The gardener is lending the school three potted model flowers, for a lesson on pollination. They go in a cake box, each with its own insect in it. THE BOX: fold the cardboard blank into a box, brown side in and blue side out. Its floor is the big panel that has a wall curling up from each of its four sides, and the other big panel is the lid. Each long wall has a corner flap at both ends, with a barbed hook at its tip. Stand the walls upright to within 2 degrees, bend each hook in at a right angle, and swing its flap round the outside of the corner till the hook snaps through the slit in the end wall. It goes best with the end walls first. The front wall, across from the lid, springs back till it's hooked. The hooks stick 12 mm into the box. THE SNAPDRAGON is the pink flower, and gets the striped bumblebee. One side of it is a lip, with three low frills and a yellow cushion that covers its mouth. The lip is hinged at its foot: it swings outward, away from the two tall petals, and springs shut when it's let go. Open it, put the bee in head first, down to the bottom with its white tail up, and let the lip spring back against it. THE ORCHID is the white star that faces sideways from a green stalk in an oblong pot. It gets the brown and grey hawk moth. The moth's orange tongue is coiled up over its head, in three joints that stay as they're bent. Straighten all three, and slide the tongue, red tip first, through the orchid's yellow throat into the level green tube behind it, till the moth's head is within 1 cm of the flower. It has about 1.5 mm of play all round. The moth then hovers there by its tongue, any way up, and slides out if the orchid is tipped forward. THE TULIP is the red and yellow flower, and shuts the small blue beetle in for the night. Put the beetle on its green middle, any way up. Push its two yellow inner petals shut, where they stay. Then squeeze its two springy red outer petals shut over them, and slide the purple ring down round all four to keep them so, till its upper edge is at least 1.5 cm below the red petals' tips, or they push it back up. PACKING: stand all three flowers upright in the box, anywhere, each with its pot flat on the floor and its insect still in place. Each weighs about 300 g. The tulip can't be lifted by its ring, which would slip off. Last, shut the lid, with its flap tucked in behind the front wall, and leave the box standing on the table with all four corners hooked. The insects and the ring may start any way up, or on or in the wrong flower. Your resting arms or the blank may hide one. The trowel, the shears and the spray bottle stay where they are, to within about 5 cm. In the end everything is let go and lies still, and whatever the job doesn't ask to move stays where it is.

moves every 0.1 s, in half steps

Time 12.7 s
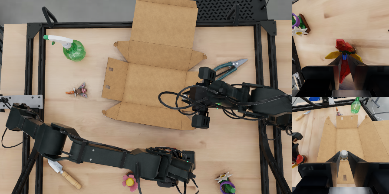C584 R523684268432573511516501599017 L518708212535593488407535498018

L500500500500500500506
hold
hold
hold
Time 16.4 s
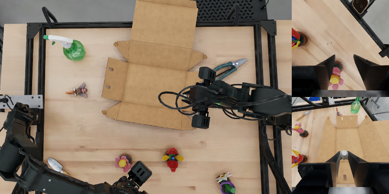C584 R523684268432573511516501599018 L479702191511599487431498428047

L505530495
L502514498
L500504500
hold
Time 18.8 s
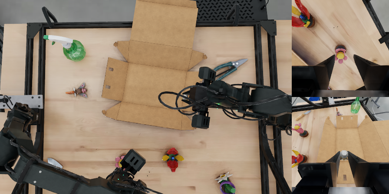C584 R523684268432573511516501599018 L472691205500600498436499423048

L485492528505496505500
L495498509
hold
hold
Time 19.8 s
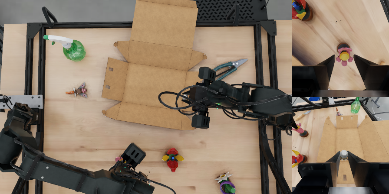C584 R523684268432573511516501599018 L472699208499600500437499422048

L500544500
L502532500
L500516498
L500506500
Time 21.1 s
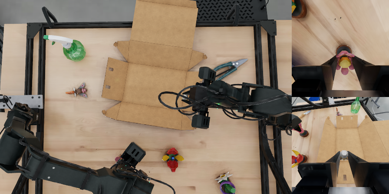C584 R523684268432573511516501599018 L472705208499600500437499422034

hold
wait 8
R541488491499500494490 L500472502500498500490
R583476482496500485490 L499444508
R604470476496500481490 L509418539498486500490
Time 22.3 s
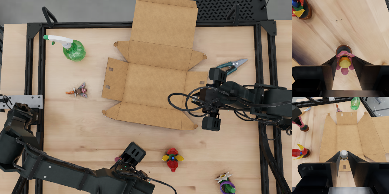C584 R534680265437577510517501599018 L473698209498600500439499421034

R606470474496500481490 L516410572498478500490
R585472480497500488490 L526442606500472498490
R566480484499500490490 L530476618500474498490
R531488492 L531496627500474500490
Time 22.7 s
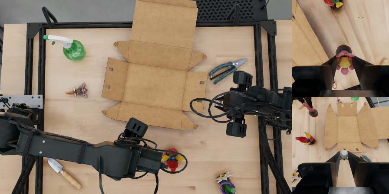C584 R549676261444582508517501599018 L478689230499600499455498411034

R508496497 L531496629500474500490
L531496629500474498490
L533496627500474498490
L532508623502474500490
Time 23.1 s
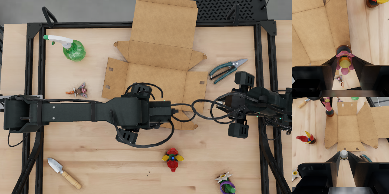C584 R550675261444582509517501599018 L484689256499600498472498404034

L530520618500474500490
L524544589500478500490
L517560562500482498490
L509558527500492500490
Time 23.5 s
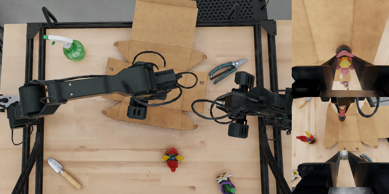C584 R550675261444582509517501599018 L488698272499600499486499401034

L505548509
L504530500
L502522498
L502508500
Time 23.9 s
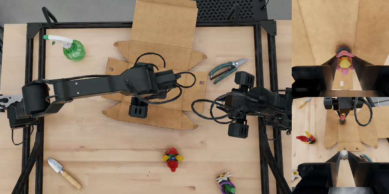C584 R550675261444582509517501599018 L488704273499600499486499401034

L500504500
hold
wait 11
L498502500500500500514
L498502498500500500506
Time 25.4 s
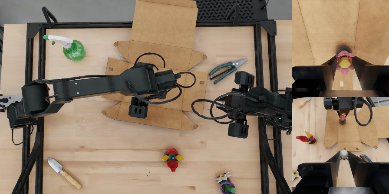C584 R550675261444582509517501599018 L488704273499600499486499401038

hold
hold
hold
hold
hold
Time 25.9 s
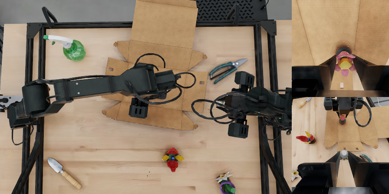C584 R550675261444582509517501599018 L488705273499600499486499401040

L494496501499500490500
L487494505498502482500
L488496503495502471500
L492498501494500465500
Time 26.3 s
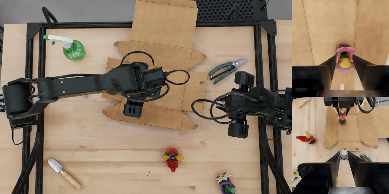C584 R550675261444582509517501599018 L486704273514599497486499401040

R459502509500500504490 L494500501494500461500
R416506516501500506490 L492500501494500463500
R383506522501500508490 L492500501494502463500
R372508523501500508490 L494498499494502463500
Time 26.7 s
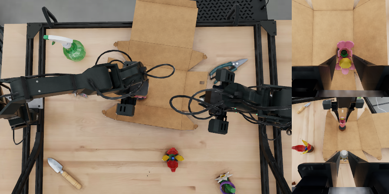C584 R533677265441580509517501598018 L484703273540592493486499401040

R370508525501500510490 L492500501494502463500
R368506523503498512490 L492500503494500463500
R368506525503500510490 L492500501494500461500
R370508525501500510490 L492500501494500461500
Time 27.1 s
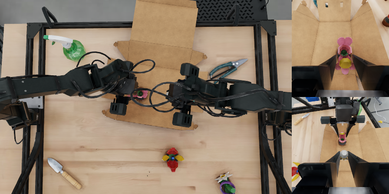C584 R506679270436576510517501599018 L483703274562578490485499401040

R383518522501500508490 L496500500497500477500
R393528520501498508490 L498500500497500494500
R422536513501500506490
R446538510499500506490 L498502500
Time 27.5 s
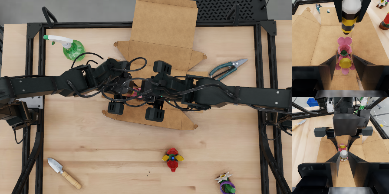C584 R488686273432573511517501599018 L483703274567573489485498401039

R473522505
R490508501
R498496498
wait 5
R494512501
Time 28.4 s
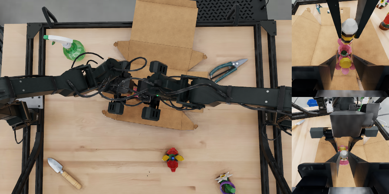C584 R485688274432572510517501599018 L483703274567573489485498401039

R486526500
R490538501
R496540502
R498536500
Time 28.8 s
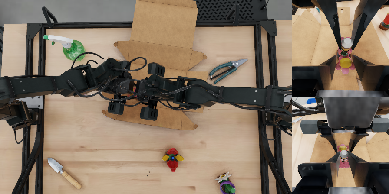C584 R484695274432572510516501599018 L483703274567573489485498401039

R500532502
R500520500
R500508500
hold
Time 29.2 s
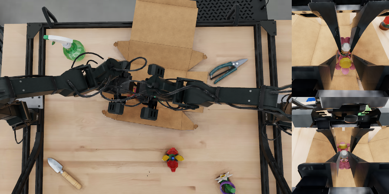C584 R484698274432572510516502599018 L483703274567573489485498401039

hold
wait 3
R500500502500500500540
R500500500502500500540
R500498500502500500540
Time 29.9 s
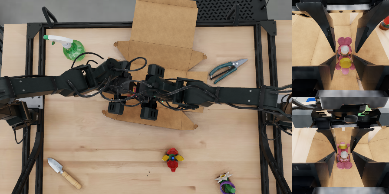C584 R484698274432572510516501599050 L483703274567573489485498401039

R500500500500500500536
R500500500500500500522
R498498498500500500511
hold
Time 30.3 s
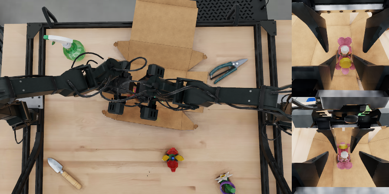C584 R484698274432572510516501599079 L483703274567573489485498401039

hold
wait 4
R519476492502496498500
R538450484505492495500 L498504498
R546460451518464480500
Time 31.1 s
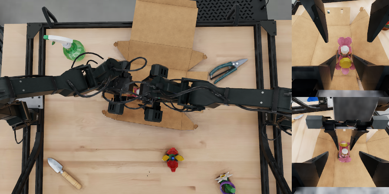C584 R488692271434574509511498599079 L483703274567573489485498401039

R545480425532440468500
R543496408536428464500
R543498408534426466500
R541498410532424468500
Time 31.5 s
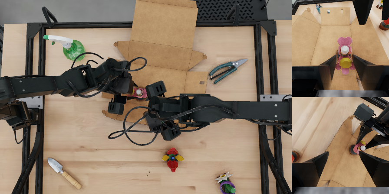C584 R497691254451587498460479589079 L483703274567573489485498401039

R541498410532424469500
R541500410530422471500 L500500498502500514500
R541500410528422471500 L504498498505500529500
R543498412526420471500 L506498497506500535500
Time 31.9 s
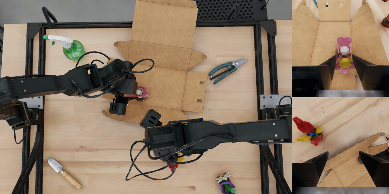C584 R505690235473596495415479549079 L483703273557581490486498401039

R542498414521420472500 L506500499506500535500
R542498414519420472500 L508500499506500535500
R540498416519420474500 L508496499506500535500
R535498428515432478500 L508498499506500535500
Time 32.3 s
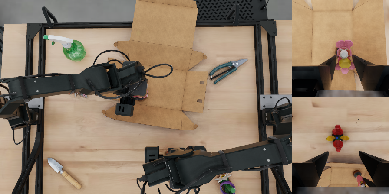C584 R513690218494600498400493494079 L484703273535593493485498401039

R529498441510444481500 L508498499506498535500
R514498469505470489500 L506500499504500521500
R505500491502490496500 L504498502
L504498502
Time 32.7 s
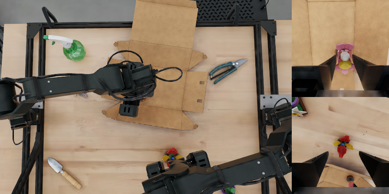C584 R516690212501600501403501475079 L485704273523597495486499401039

L504498500
hold
hold
L502496500
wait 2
R498526498500496500500
R496554498500492500500
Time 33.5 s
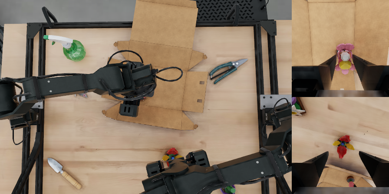C584 R516693212500600501403501474079 L485704273523597495486499401039

R496566500
R498562500
R500546500500516500500
R500530502498532500500
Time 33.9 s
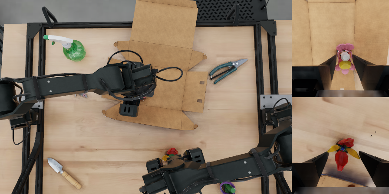C584 R516704212500600501402500478079 L485704273523597495486499401039

R498520502498542500500
R502518500500544500500
R500512500500526500500
R502506500500510500500
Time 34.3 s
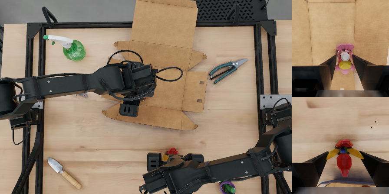C584 R516706212500600500400500502079 L485704273523597495486499401039

hold
hold
hold
hold
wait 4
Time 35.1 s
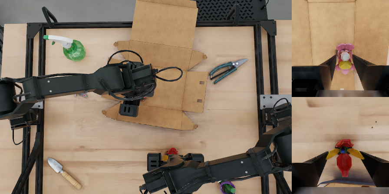C584 R516707212500600500400500501079 L485704273523597495486498401039

R500500500500500498460
R500500498500500498460
R500500500500500500460
R500500498500498500460
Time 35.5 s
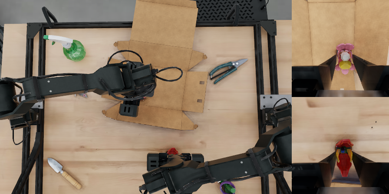C584 R516706212500600501400500502032 L485704273523597495486499401039

R500500500500500500464
R498498502500500500472
R502500500500500500472
R500500500500500500472
hold
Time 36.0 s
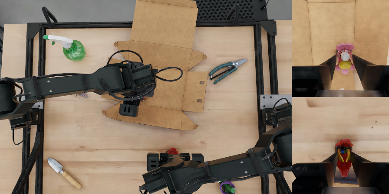C584 R516706212501600501400501502028 L485704273523597495486498401039

hold
hold
hold
hold
R500500500500500500540 L500500498500500500540
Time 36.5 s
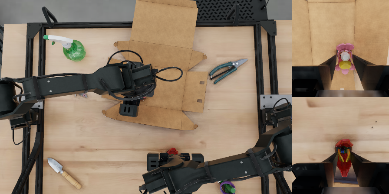C584 R516706212501600501400501502030 L485704273523597495486499401046

R500500500500500500540 L500500500500500500540
R500502500500500500539 L500500500500500500527
R500502500500500500519 L500500498500500500508
R502500498500500500505
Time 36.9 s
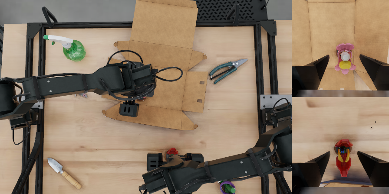C584 R515706212500600501400500502071 L485704273523597495486499401079

hold
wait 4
R502460498 L494466499
R506422499 L484434500
R556434472480496480500 L503444456508498485500
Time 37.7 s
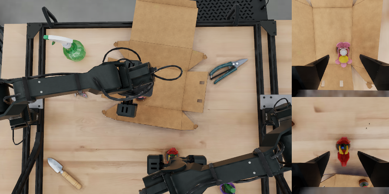C584 R517698212502600499400502502072 L484696272525597496486499401079

R602470452460492461500 L520474412515498472500
R628496439449494452500 L538500384515496461500
R630502437451496454500 L540508384511496457500
R624506440455498456500 L542512386505494456500
